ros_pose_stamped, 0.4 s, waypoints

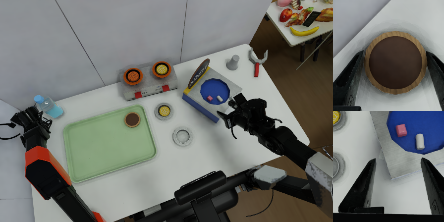R 288 -267 152, 75 16 -64, 21 -98 0, 54. L 538 517 14, 47 45 -76, 69 -72 0, 75. Camera 91 58 903, 34 -13 -93, -35 -94 0
right_pose: {position: {x: 0.2878, y: -0.2665, z: 0.1520}, orientation: {x: -0.902, y: -0.093, z: -0.419, w: 0.045}}
right_gripper: {position: 0.0541}
left_pose: {position: {x: 0.5377, y: 0.5166, z: 0.0142}, orientation: {x: -0.871, y: -0.349, z: -0.321, w: 0.128}}
left_gripper: {position: 0.0747}

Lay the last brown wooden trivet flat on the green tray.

right_pose: {position: {x: 0.2883, y: -0.2666, z: 0.1522}, orientation: {x: -0.902, y: -0.090, z: -0.420, w: 0.046}}
left_pose: {position: {x: 0.5371, y: 0.5147, z: 0.0282}, orientation: {x: -0.872, y: -0.348, z: -0.320, w: 0.129}}
left_gripper: {position: 0.0339}
